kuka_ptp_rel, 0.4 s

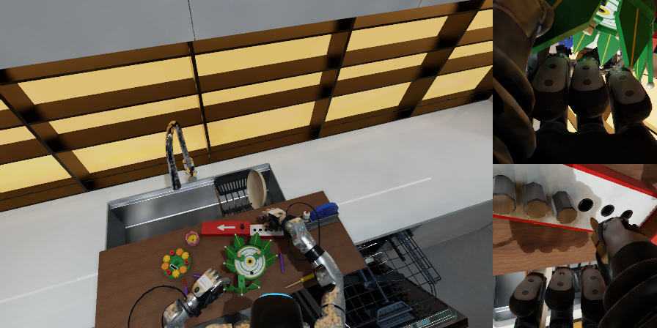R joints -65 -27 40 23 -19 16 44, 398 -4 80, -22 45 -87, -91 -42 2, 14, tips 14 -93 141, 11 -117 139, 12 -90 92, 28 -90 92, 44 -95 87. L joints 26 27 43 -43 -15 -30 -60, 149 131 146, 5 -69 -72, 75 -46 48, 4, tips -4 104 130, -7 119 129, 0 97 84, 14 99 85, 28 102 82. Camera -56 61 1038, 63 1 -78, 1 -100 -1

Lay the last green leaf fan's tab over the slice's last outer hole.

R: GRIP(6.8)
L: PTP_REL {A1 -3.15, A2 -1.15, A3 -5.39, A4 -4.96, A5 7.94, A6 7.19, A7 3.56}
L: GRIP(0.0)
